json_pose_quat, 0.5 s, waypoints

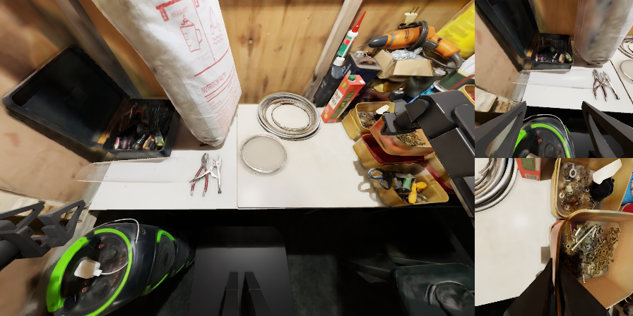R 558 -521 176, 27 -24 -93, 1 -97 25, 8. L 283 424 249, 83 5 -55, 6 -100 0, 88. Base. Camera 218 28 576, 50 -1 -87, -1 -100 0
{"right": {"position": [0.558, -0.521, 0.176], "rotation": [0.125, 0.983, 0.021, 0.133], "gripper": 0.008}, "left": {"position": [0.283, 0.424, 0.249], "rotation": [0.015, -0.881, -0.029, -0.473], "gripper": 0.088}, "base": [0.000, 0.000, 0.000]}

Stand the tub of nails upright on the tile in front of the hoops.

{"right": {"position": [0.519, -0.350, 0.139], "rotation": [0.142, 0.980, 0.022, 0.141], "gripper": 0.000}, "left": {"position": [0.284, 0.424, 0.249]}}
